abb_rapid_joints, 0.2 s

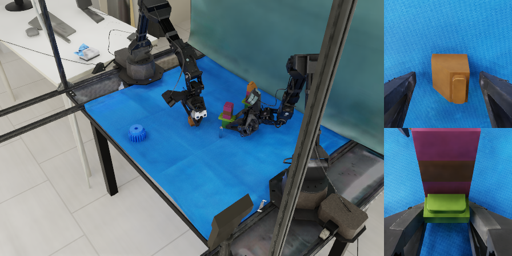R joints -36 27 43 -73 -59 21, 76 -59 18, -44 79 -42, 88 48 -1, 31. L joints -3 24 13 -1 53 102, -22 47 19, -1 -1 -100, 26 97 -1, 57. Camera -711 -804 891, 48 60 -64, 78 -63 0
T_ROB_R: MoveAbsJ [-35.6,27.3,43.5,-73.4,-58.8,21.3], vmax, fine, tool0;
T_ROB_R: g_MoveTo 31.0;
T_ROB_L: MoveAbsJ [-3.1,23.6,13.1,-0.5,52.6,102.2], vmax, fine, tool0;
T_ROB_L: g_MoveTo 57.3;

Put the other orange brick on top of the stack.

T_ROB_R: g_MoveTo 15.6;
T_ROB_L: MoveAbsJ [-3.2,24.3,13.1,-0.6,52.4,102.6], vmax, fine, tool0;
T_ROB_L: g_MoveTo 58.3;
